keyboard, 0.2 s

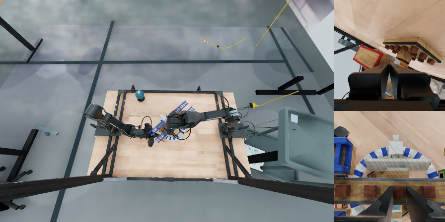R 42 840 296, -34 87 36, 73 0 68, 13. L -71 967 233, 88 47 7, -30 44 85, 0. Camera 1046, 0 91 41, 100 0 0

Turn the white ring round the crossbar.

R> x13 L> d3 s4 q1
